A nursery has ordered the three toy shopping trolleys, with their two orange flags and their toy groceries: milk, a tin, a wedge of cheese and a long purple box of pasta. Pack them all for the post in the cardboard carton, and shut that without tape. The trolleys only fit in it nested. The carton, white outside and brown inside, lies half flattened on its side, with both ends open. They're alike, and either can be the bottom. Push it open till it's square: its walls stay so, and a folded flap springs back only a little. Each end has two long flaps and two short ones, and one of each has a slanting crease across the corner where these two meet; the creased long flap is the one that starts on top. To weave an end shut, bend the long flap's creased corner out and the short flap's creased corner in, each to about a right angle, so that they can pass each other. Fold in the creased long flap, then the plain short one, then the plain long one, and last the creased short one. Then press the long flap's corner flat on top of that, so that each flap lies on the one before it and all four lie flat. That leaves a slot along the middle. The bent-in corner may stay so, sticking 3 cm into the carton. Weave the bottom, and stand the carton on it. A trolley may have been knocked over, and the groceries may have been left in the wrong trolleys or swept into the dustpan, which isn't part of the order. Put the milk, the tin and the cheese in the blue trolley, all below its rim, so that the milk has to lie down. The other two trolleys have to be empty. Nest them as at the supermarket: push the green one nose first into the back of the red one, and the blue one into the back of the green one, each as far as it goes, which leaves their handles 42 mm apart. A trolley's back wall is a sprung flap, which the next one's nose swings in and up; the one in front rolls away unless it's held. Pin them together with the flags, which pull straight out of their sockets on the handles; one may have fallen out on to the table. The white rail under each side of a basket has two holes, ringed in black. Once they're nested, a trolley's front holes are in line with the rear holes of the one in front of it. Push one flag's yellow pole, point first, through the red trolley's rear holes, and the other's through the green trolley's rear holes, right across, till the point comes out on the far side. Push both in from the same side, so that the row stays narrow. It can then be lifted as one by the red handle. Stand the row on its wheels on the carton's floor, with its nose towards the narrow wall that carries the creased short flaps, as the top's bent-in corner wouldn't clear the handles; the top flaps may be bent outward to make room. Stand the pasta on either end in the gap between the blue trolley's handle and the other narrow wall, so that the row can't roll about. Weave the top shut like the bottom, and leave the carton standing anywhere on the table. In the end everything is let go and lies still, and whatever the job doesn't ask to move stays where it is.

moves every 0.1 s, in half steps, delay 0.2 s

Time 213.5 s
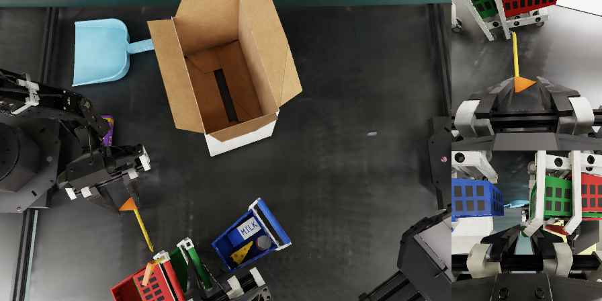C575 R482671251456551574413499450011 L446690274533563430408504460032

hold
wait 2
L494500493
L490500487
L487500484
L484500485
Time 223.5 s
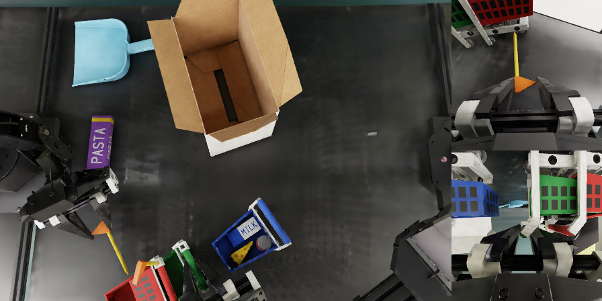C575 R480671250456551574413499450011 L430689261539563433412505453032

L487504447
L510506437
L532506437
L533502455
L530504463
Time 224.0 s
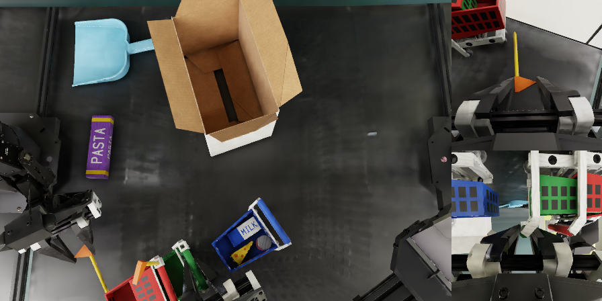C575 R480671250456551574413499450011 L428690249538564433411505454032

L528504464
L526502463
L522502468
L515502480
L514502493
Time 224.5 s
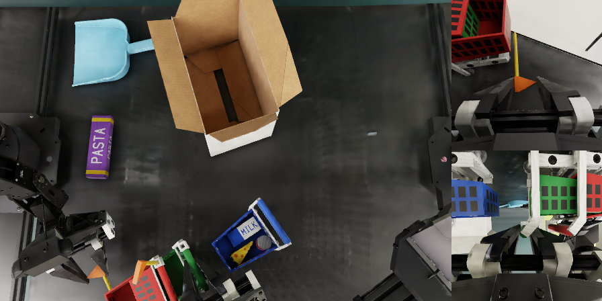C575 R480671250456551574413499450011 L434690241538564433412504453032

L518502499
L516502502
L517502507
L517500507
L517500507
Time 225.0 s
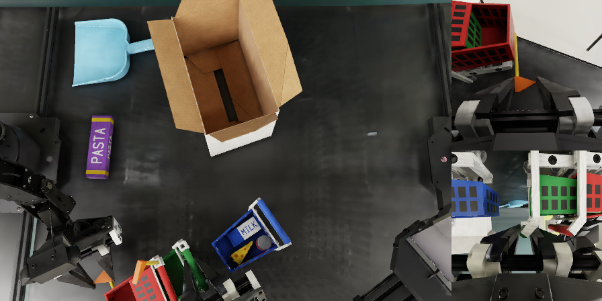C575 R480671250456551574413499450011 L437690241538564433411505455032

L516502509
L513500505
R501500496 L507502503
R501500496 L504500501
R501500496
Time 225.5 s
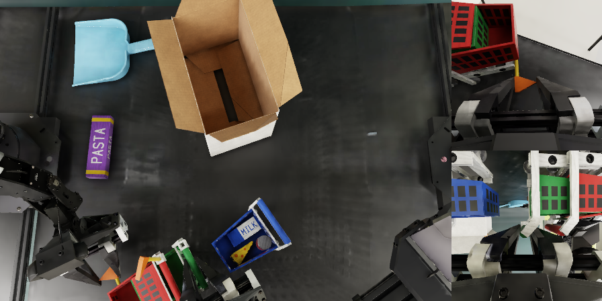C575 R480671250457551574413499450011 L439690242538564433411505455032

R501500496
L504502501
L504502501
hold
hold
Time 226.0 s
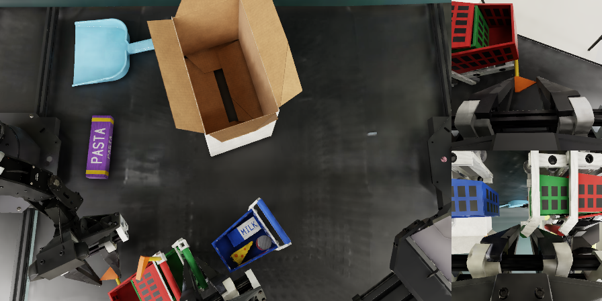C575 R480671250457551574413499450011 L439690242538564433411505454032

hold
L504500500
L506500502
L507500503
L509500504498500499490
L507500503
L507500505
L505500504
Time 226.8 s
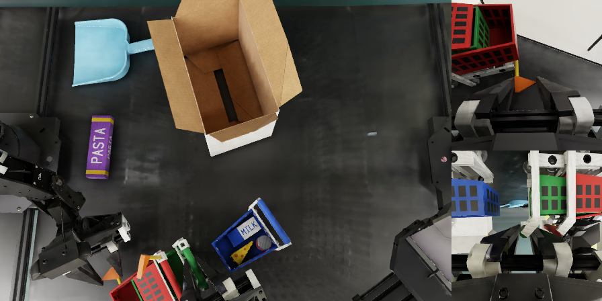C575 R480671250457551575413499451011 L439690242537563432411504455032

L507500503
L504498501
L498500499
L494500498
L491500496
L475500524
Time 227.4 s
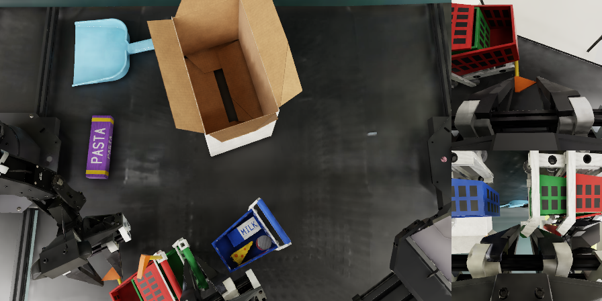C575 R480671250457551575413499450011 L440690241538563432411504454032

L457502552
L460500551
L456500556
L449502561
L453502557
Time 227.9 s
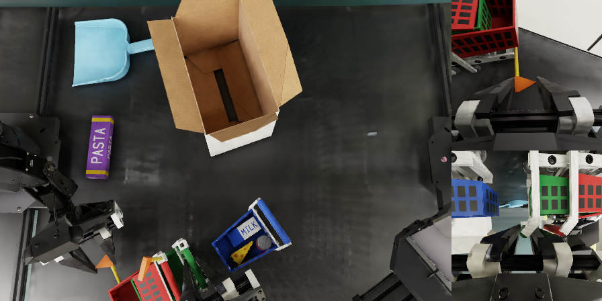C575 R480671250457551574413499450011 L435690249538563433411505454032

L457502558
L461502564
L494504558
L521506543
L533506526
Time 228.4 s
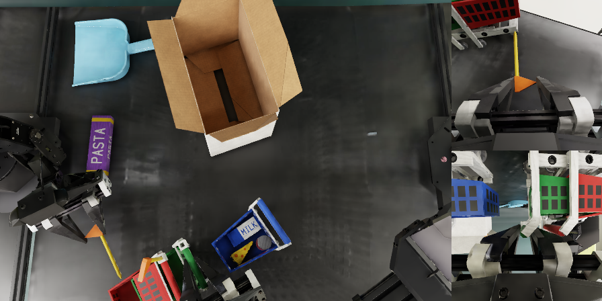C575 R480671250457551574413499450011 L430689264540563434412506452032

L537504521
L532504517
L528502511
L522502509
L517502507
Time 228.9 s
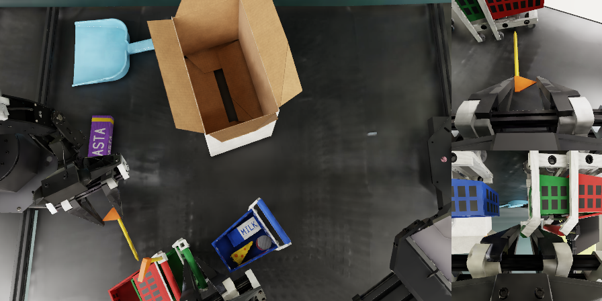C575 R480671250457551574413499450011 L439690270539563433412505454032

L509502504
L506502496
L505502487
L503500486
L500502483
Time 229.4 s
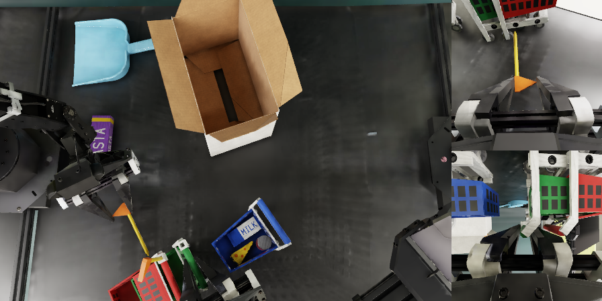C575 R480671250457551574413499450011 L443690271539563433412505453032

L501502481
L500502483
L496502488
L497502492
L495500491
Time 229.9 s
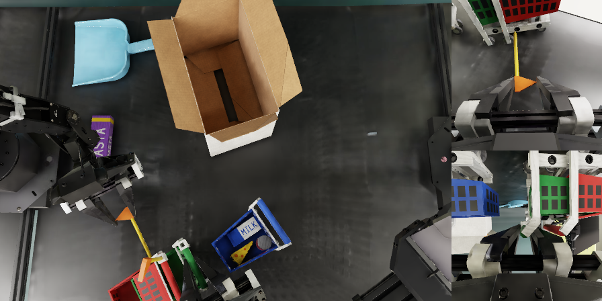C575 R480671250457551574413499450011 L444690269539563433412505453032

L495502491
L494502493
L493502495
L495502496
L497500497
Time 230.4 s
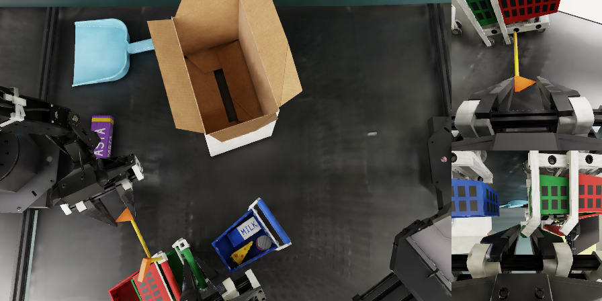C575 R480671250457551574413499450011 L444690268538563433411505454032

L496502499
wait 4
L501500498
L501502496
L503502493
L504502489
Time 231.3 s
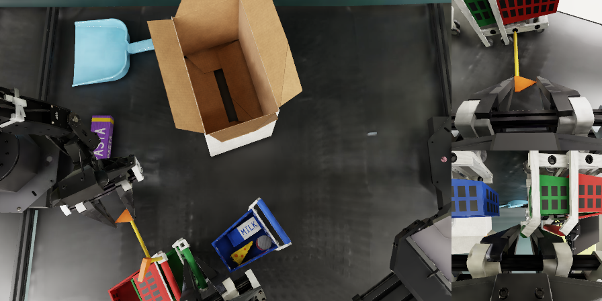C575 R480671250457551574413499450011 L444691268538563432411504454032

L503500486
L504500489
L508498490
L511498489
L512498487
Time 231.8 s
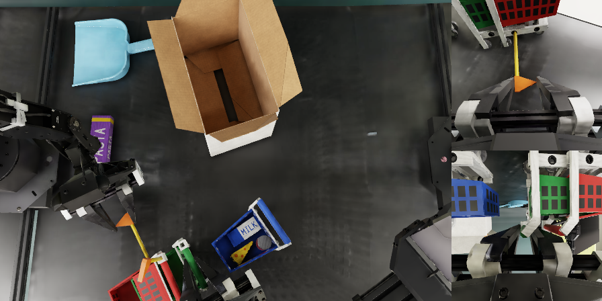C575 R480671250457551574413499450011 L444691266538563432411504454032

L515498484
L512498486
L512498486
L513498484
L512498486
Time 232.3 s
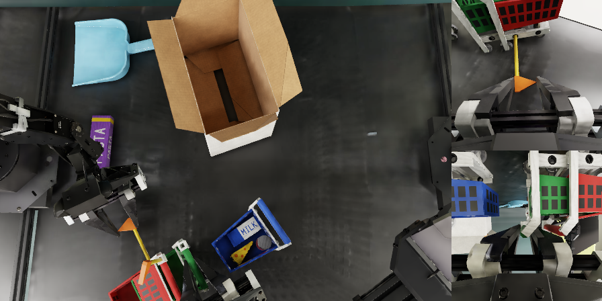C575 R480671250456551574413499450011 L445691264538563433411504454032

L512498486502502501490
L512498486
L510498485
L510498485
L511498483
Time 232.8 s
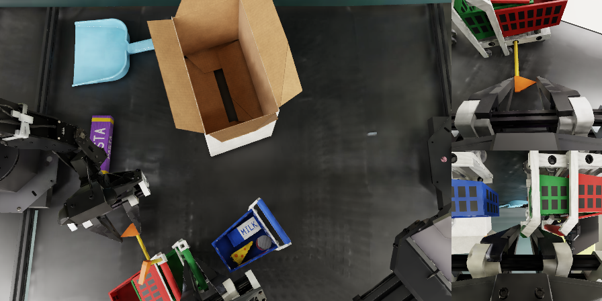C575 R480671250456551574413499450011 L447691261537564433411503454032

L510498485
L513498484
L511498483
L512498486
L510498485
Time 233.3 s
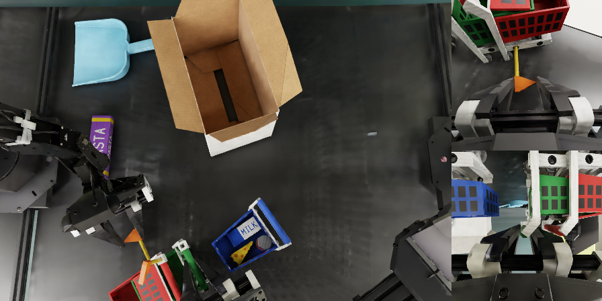C575 R480671250456551574413499450011 L449691258537564433411503454032

L512498481
L511498483
L511498483
L511498483
L511498483
